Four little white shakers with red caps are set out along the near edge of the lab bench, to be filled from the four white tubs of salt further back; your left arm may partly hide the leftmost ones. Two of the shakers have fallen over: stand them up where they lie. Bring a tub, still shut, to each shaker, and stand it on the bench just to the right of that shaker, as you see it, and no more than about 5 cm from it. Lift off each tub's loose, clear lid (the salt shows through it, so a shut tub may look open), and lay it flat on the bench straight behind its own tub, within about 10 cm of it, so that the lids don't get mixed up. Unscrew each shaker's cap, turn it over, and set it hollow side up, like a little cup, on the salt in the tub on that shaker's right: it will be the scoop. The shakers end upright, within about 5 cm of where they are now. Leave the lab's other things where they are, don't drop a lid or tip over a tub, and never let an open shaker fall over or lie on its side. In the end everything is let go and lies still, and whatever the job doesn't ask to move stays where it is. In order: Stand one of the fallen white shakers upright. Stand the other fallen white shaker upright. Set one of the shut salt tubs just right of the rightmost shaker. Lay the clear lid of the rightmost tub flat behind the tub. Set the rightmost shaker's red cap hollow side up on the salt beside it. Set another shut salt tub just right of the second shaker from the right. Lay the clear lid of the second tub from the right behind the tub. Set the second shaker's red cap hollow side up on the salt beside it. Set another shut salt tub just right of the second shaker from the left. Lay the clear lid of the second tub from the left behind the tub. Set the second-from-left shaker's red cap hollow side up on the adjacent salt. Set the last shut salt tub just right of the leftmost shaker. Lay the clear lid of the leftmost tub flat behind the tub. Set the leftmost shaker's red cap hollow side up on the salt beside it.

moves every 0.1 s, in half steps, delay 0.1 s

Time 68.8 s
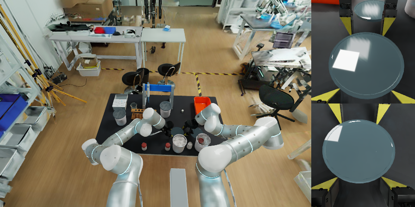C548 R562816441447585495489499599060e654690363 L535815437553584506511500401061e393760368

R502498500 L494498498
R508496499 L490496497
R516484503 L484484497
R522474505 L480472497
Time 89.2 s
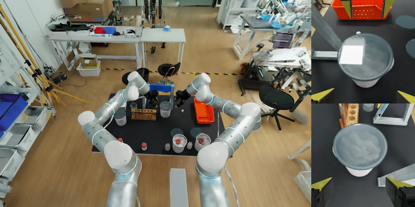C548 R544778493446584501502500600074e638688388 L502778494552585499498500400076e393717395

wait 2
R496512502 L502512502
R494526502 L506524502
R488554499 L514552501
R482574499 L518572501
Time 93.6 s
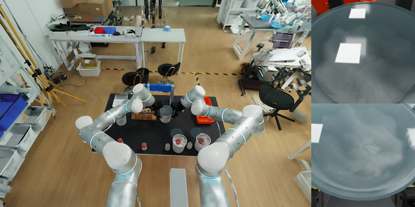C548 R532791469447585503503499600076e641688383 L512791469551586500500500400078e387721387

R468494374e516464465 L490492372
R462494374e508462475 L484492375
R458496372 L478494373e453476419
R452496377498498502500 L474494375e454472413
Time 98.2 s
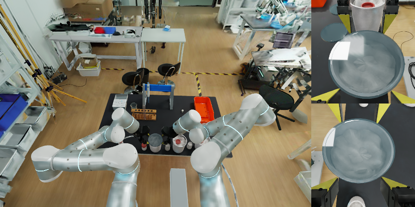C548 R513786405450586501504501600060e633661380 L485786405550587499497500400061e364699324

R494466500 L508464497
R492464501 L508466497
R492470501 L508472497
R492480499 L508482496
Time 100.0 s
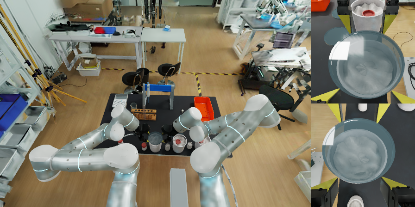C548 R513780405450587501503501600060e636659375 L485780406550587499498500400061e364696324

R495494574502486502500 L510494559502486498500
R497492604502480502500 L511494583502480498500
R496492627502478502500 L512494601502478498500
R494494633504476502500 L513498607504476500500
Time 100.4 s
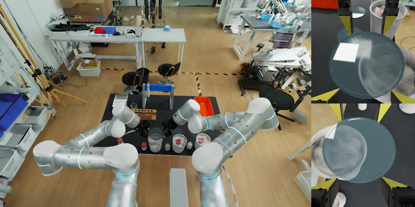C548 R514781420450587494490502599061e639666376 L486780417550586504510498401061e364698332

R492514621504476502500 L510518596504476500500
R489534605502478502500 L511536579504480500500
R490572567500484500500 L507570552500484500500
R490598539500490500500e458546563 L508594530500490500500
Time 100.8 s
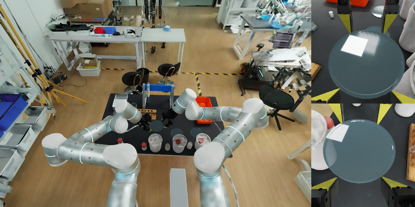C548 R514785442451586487474499596061e636675385 L487785434549586514527500404061e366704345

R493614508498494498500e460546557 L506610506
R494618492 L506612496
R493602490 L506596496e511550519
R495586490 L506580496e511540517
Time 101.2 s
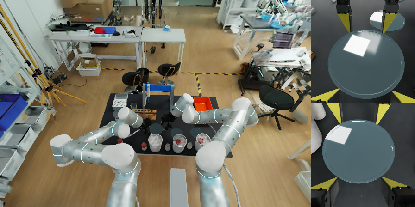C548 R514805445451586486471499596061e630685395 L487805437548586516530501405061e368716349

R496556492 L506552498
R496536492 L506530498
R496516498 L504510500
R498508498 L502504500
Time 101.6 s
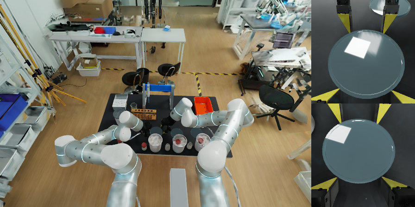C548 R514815445452586485471500596061e627690398 L487815436548587515530500405061e369721351

R502500502 L496498500
R508496503 L490496497
R514486507 L484484495
R521476511 L480474493
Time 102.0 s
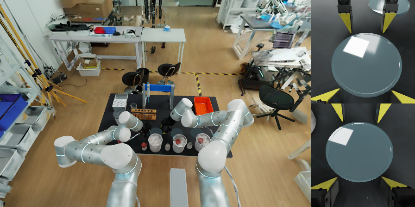C548 R515815444452586485470500595060e628691398 L486815435548586515529500404061e368720350

R519468511 L482466495
R515464511 L486466495
R506476508 L494478496
R500490506 L498490498
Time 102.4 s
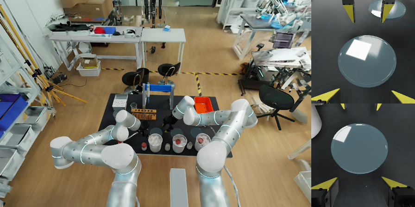C548 R518810446452586485470500595060e631688395 L483810435548586515530500405061e367716347

hold
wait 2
R498482496496510504500 L500486494500500496509
R495464490495520508500 L497474490502500494509
R491426485489538517500 L489452481503500488506
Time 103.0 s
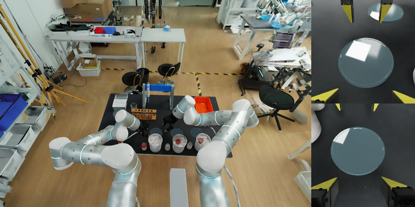C548 R518808446450585486475501597060e633687392 L482808434550586515529500404067e366715343

R486398475483552523500 L486432473505502482500
R486380469480556527500 L480426465505500480500
R485374461476556530500 L477426459505498480500
R479374453474554534500 L471446446505498478500
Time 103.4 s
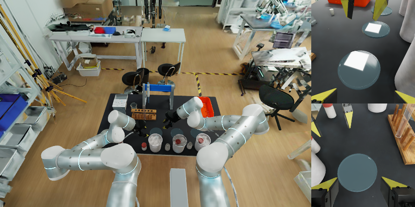C548 R515788442434575498512514598060e643685380 L480795428560578516527500404070e365714328

R474378446472552536500 L466466436505500478500
R467386430468550538500 L459488424503496478500
R461394418466546540500 L457498419503496478500
R456400407463542544500 L459520420503496478500
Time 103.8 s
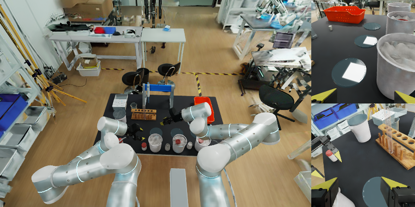C548 R511764434419557514543540581060e652688367 L473789416572567518524501403070e368716302

R454404403461538547500 L460534432503496478500e543500391
R456408407461534545500 L468554444501496478500e532502430
R454414409463528544500 L473570452499498482500
R461436426472518534500 L482562465497498486500
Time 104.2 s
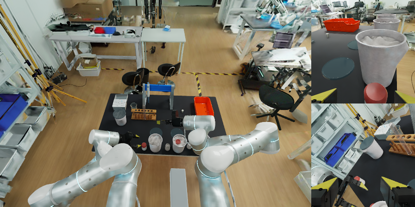C548 R504744419411535529545573552060e656701361 L467795404581555521523502403070e375717282

R468458440479510523500 L483544479497496490500
R484482469491504511500 L489522491e496492504
R489496481 L496512496e491484513
R498504496 L504506496
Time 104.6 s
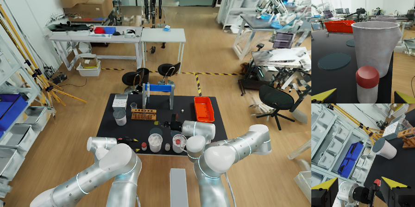C548 R499737411409526532538584540060e654713365 L464802401584550522525500403070e378719278

L506502498
hold
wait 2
R498500502494500502500 L508510501
R496500502488502507500 L516518503
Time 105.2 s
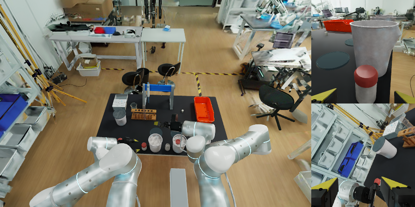C548 R499737410409526532537584539060e653714366 L465802400584550522525500403070e377719280

R492496504477506515500 L534534506e481518543
R488498507465510520500 L545546509e478528560
R486498505461510522500 L554546503
R482496499461508524500 L550540501
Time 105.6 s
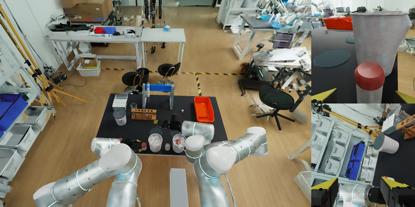C548 R497737412408522532529594519060e652721366 L471809403584550522526500403070e374723287

R482498501461508524500 L530528504
R482498501461506524500e488552493 L518518503
R482498503459506525500e489548489 L506508502e491498523
R489514511459508523500 L502504500e489490519
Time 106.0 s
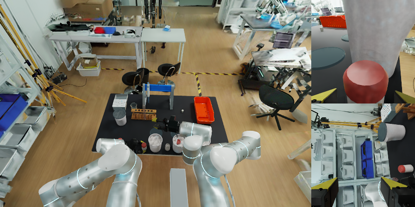C548 R493735412406513532510599489060e649733366 L477813403584550522525500403070e374729292

R487508509459506525500 L504502496500502500460
R486502507459504525500 L506500498500502500460
R486500507459504525500e485548483 L502500500500502500470
R486500507459504525500 L502498500500500500485
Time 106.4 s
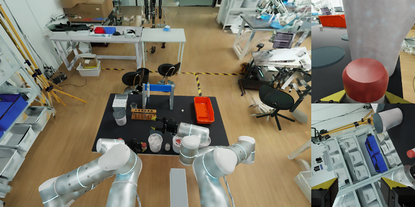C548 R490735413405506532492591459060e645745363 L477814403584550521525500403041e373728294

R489516509461502520500 L498492500500500500485
R487506509459502523500 L496484500500500500485e492478506
R487500509459500525500 L490456499e490456499
R486498507459500525500 L492434497
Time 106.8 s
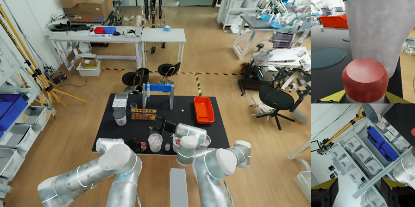C548 R487736414405500532478572435060e640755360 L476811403584550521525500403041e372724294

R491500511457500525500 L492402501500498500490
R488498507460498527500 L488384505502494500490
R489498509459498525500 L489372517504494500490
R489502511459498525500 L492372527502494498490e501416490
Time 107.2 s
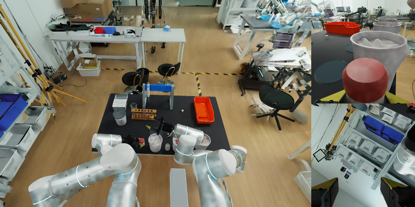C548 R484736415405492531468543416060e635764356 L473793404583551523528499404041e371711291

R489498511461496524500 L493372543504494500490e497420510
R489502511459496525500 L495376552502496500490
R493500510465498520500 L500378556504498500490
R493498508471498518500 L494380559506496502490
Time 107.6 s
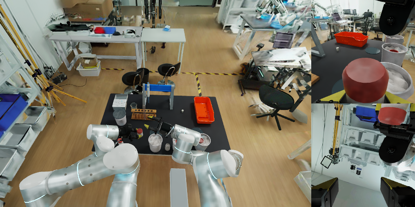C548 R481736416406485532467511406060e630772352 L470769412582550527533498406041e371696291

R498500506485498509500 L497394550
R500502506 L499408542504498502490
R502502504 L500448524
L503480508
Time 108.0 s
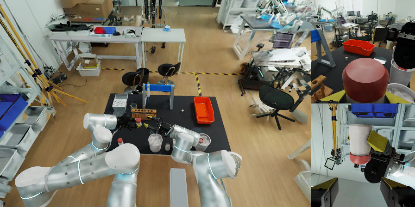C548 R480735417407483532467500405060e628775351 L469750422581550531536499407041e371688294

L502496500
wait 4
R490502505
R482502507
R463504512
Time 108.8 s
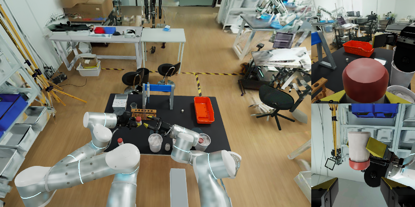C548 R479735417407483532467500406060e626775352 L469749422581550531536500407041e371687294

R447506517
R443506518
R447506517
R459504513
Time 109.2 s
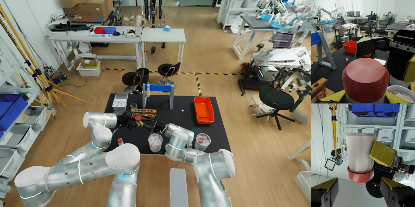C548 R470736421407483532467500406060e617780358 L469749422581550531536500407041e371687294

R468502508
R482504503
R490504501
R496502500500500500464
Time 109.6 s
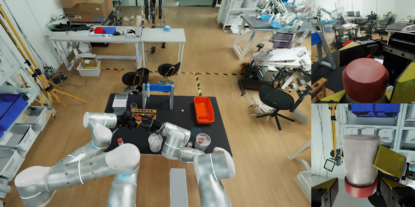C548 R465736422407483532467500405060e611782362 L469749422581550531536500407041e371687294

R498500500500500500464
R500500500500500500478
R500502500500502500483
R500502500500502500483
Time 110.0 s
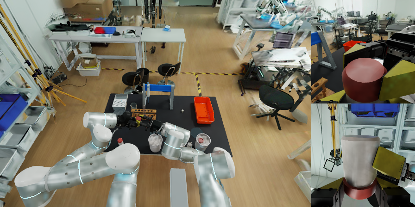C548 R465736422407483532467500405042e610782362 L469749422581550531536500407041e371687294

R500502500500500500483
L502502500500502500490
R500502500500496500490 L502502500500504500490
R500500500500488500490e543462521 L500500500500516500490
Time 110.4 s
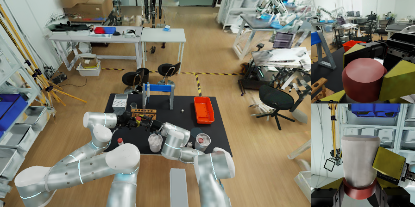C548 R465736422407482532468500405042e612781363 L469749422581550530535500406041e371687295

R500498500500482500490 L500498500500526500490
R500498502502476498490 L500498502500534502490
R500498504502472498490 L500500502502540502490
R502498506504470498490 L500498506502544502490
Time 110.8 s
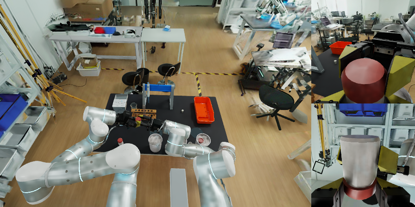C548 R464737421403482518482499402042e623768369 L469749421586550513516499401041e369686301

R503498508504470498490 L500498506500544500490
R503498510502470498490 L499500508500542502490
R501500510502470498490 L497502510500542502490
R501498512504472498490e515410541 L497500510502542502490
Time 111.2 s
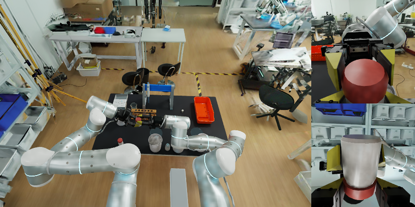C548 R465736420402482494506499400042e635746378 L469749419586549486484499401041e367683317

R501500512504472498490e503420542 L497502512502542500490
R501500512502474500490 L497502512500536500490
R501504514502478498490 L497502514500530502490
R501498512502486498490 L497504510500520502490
